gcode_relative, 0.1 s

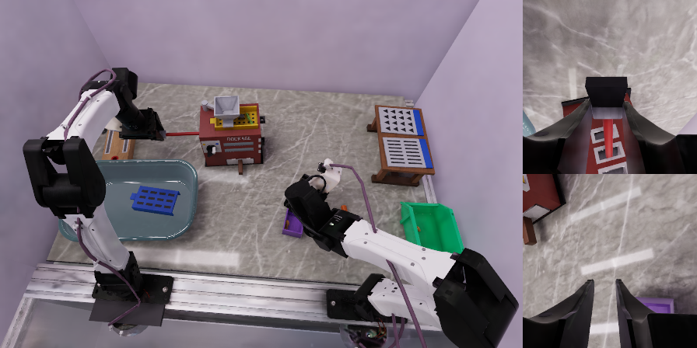R 266 -109 102, 83 9 -55, -17 -89 -42, 21. L 430 315 117, 26 4 -97, 96 13 26, 25. Camera -104 -37 849, 49 3 -87, 7 -100 1

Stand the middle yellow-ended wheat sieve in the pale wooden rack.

T1 G91 G1 X10.9 Y0.7 Z2.3 A4.2 B-0.2 C0.4 S21.8
T2 G91 G1 X0.0 Y0.0 Z0.0 A0.0 B0.0 C0.0 S0.0
